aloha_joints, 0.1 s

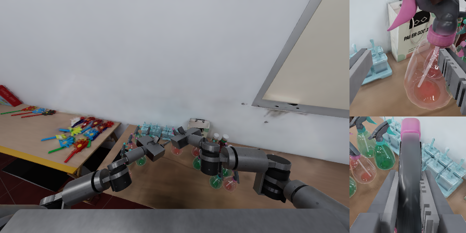R joints 149 -96 4 82 10 -63 -115, 517 -13 369, 69 43 -58, 53 -85 1, 12. L joints -100 -85 159 -103 30 44 -44, 489 58 346, 69 -62 -37, -67 -74 0, 47. Torso joints 85. Base. Camera 78 0 895, 75 0 -66, 0 -100 0
[-1.746, -1.490, 2.778, -1.789, 0.515, 0.764, -0.763, 0.60, 2.600, -1.673, 0.070, 1.440, 0.180, -1.106, -2.004, 0.16, 0.085, 0.000, 0.000, 0.000]

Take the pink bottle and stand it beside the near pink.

[-1.812, -1.490, 2.775, -1.797, 0.363, 0.753, -0.642, 0.59, 2.650, -1.715, 0.078, 1.378, 0.237, -1.083, -2.031, 0.00, 0.085, 0.000, 0.000, 0.000]
